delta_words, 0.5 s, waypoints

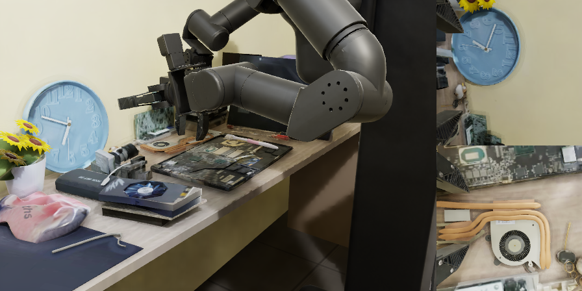R -93 478 1425, -9 99 -11, -73 1 69, 78. L -200 282 1122, -67 27 69, 71 0 70, 108. Camera 499, 0 33 94, 100 0 0

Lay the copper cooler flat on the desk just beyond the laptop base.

R right 15 up 86 near 10 tipaway 0 open 1
